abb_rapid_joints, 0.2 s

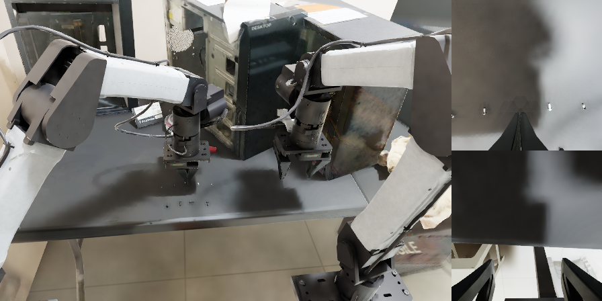R joints 13 84 59 -65 0 12, 231 -257 95, 0 0 -100, 1 -100 0, 60. L joints -48 134 109 -65 0 -48, 303 -24 25, 0 0 -100, -1 -100 0, 2. Camera -259 -1 553, 77 -15 -62, -14 -99 7
T_ROB_R: MoveAbsJ [13.0,83.6,58.9,-65.4,-0.1,12.3], vmax, fine, tool0;
T_ROB_R: g_MoveTo 59.7;
T_ROB_L: MoveAbsJ [-48.0,133.6,109.2,-65.4,-0.3,-47.6], vmax, fine, tool0;
T_ROB_L: g_MoveTo 1.5;

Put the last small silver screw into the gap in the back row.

T_ROB_R: g_MoveTo 60.3;
T_ROB_L: MoveAbsJ [-48.0,134.5,107.7,-63.8,-0.4,-47.7], vmax, fine, tool0;
T_ROB_L: g_MoveTo 0.0;
